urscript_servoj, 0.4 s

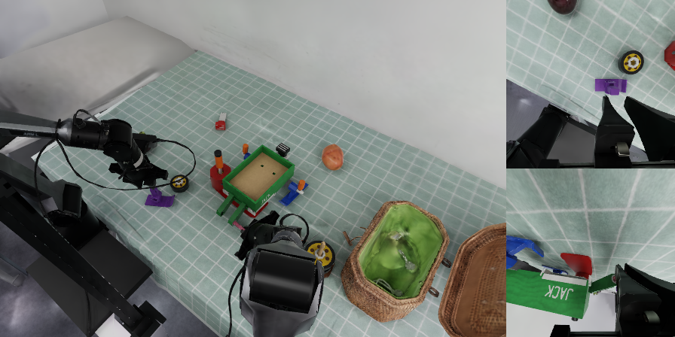R joints 26 97 -35 83 28 41, 245 -66 38, 16 61 -77, -98 6 -17, 9. L joints -38 70 -39 12 62 -73, 172 217 102, 14 12 -98, 49 -87 -4, 30. Camera -67 -331 826, 49 38 -79, 61 -79 -1
servoj([0.4517, 1.6971, -0.6183, 1.4413, 0.4956, 0.7180]) # right
rq_move(231) # right
servoj([-0.6695, 1.2176, -0.6783, 0.2134, 1.0736, -1.2749]) # left
rq_move(179) # left

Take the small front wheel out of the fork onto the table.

rq_move(254) # right
servoj([-0.6611, 1.2085, -0.6815, 0.1943, 1.0519, -1.2724]) # left
rq_move(178) # left
